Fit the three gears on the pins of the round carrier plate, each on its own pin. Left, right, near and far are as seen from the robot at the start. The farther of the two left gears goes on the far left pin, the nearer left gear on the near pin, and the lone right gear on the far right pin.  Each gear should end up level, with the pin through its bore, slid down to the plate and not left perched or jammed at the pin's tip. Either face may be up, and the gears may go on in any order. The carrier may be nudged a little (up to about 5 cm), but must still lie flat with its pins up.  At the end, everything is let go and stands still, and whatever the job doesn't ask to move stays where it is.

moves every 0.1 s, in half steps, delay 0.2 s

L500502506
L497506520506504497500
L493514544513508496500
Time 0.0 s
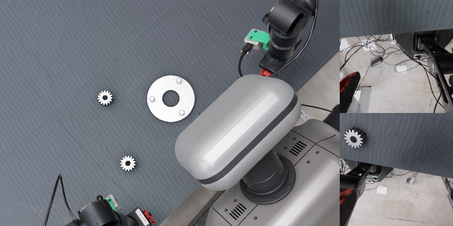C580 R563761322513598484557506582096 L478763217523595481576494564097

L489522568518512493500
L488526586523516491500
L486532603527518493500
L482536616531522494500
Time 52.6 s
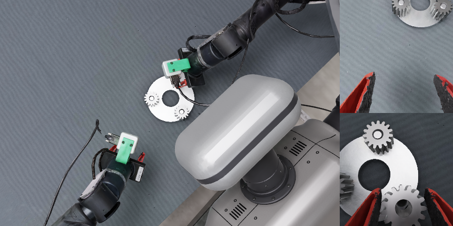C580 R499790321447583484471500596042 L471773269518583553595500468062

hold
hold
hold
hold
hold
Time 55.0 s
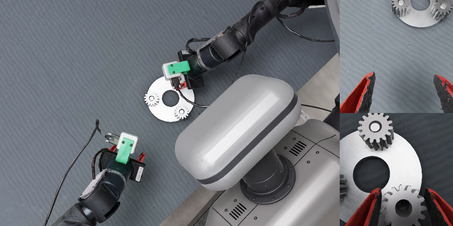C580 R499795321446583483470500596042 L471773269518583553595500468062

R500506500
R500506500
R500506500
R500506500
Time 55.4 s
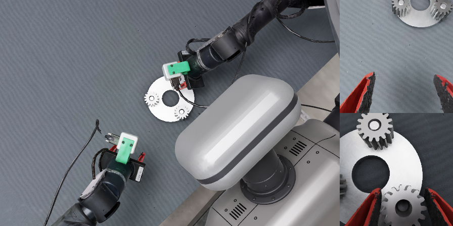C580 R499795321446583483470500596042 L471773269518583553595500468062

R500506500
R501506499
R500506500
R500506500
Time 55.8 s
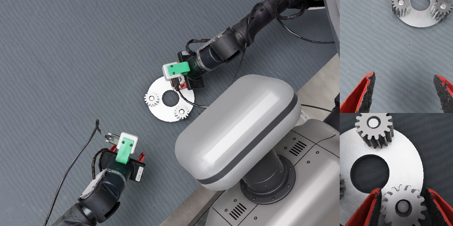C580 R499796321447583483470500596042 L471773269518583553595500468062

R500504500
hold
hold
hold
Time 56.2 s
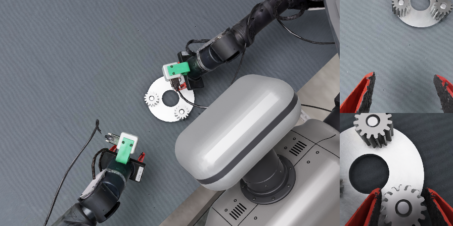C580 R498797321446583483470500595042 L471773269518583553595500468062

hold
R501502499500500500522
R501502499500500500522
R500500500499500499519
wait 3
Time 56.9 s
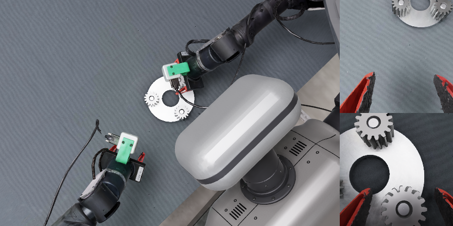C580 R498797321446583483470500595062 L471773269518583553595500468062

hold
R501490501
R501478501
R501470501
R501468499
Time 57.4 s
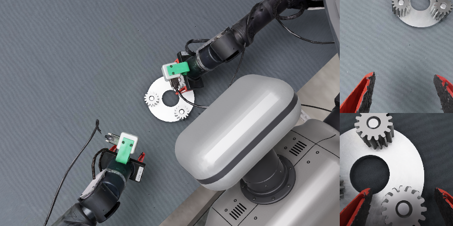C580 R498796321446583483470501595062 L471773269518583553595500468062

R503468500
R503468500
R504480501
R504492501
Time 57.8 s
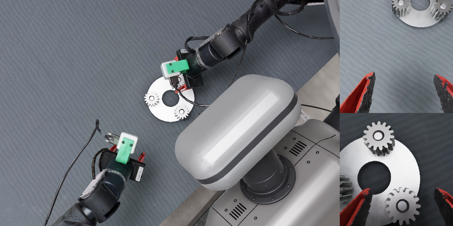C580 R498790321446583483469500595062 L471773269518583553595500468062

R506498500
R504500499
hold
R511496508
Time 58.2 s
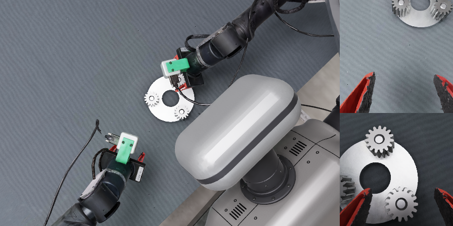C580 R498789321446582483469500595062 L471773269518583553595500468062

R534488528
R564476554503500497500
R591462575
R604450582
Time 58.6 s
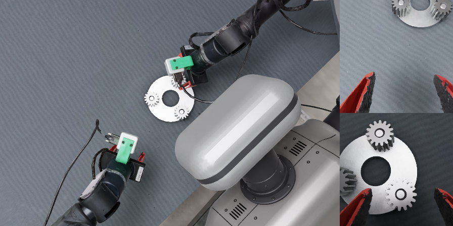C580 R502787323447583482469501595062 L471773269518583553595500468062

R606444578
R597444564501506501500
R578450546500506503500
R553468529
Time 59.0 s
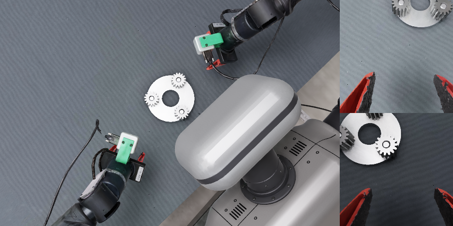C580 R521778336448583482468501595062 L471773269518583553595500468062

R523486517
R503496503
R497498497
R497498497
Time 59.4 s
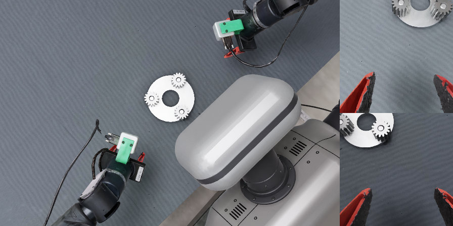C580 R530773341447583484471500596062 L471773269518583553595500468062

R497498497
hold
hold
hold
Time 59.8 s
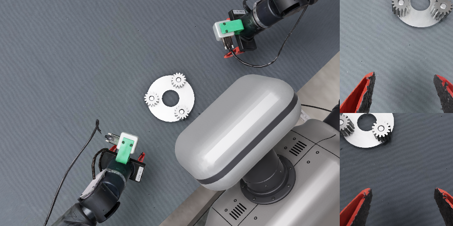C580 R530773341447583484471501596062 L471773269518583553595500468062

hold
hold
hold
hold
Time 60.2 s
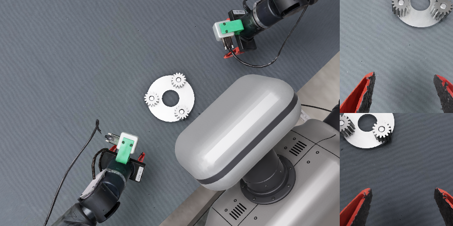C580 R530772341447583483471501596062 L471773269518583553595500468062

hold
hold
hold
hold
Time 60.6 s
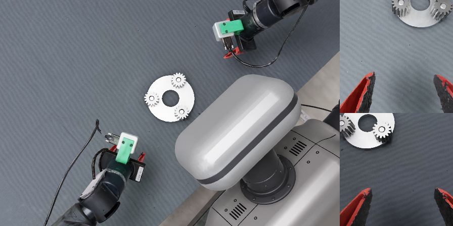C580 R529772341447583483471501596062 L471773269518583553595500468062

done
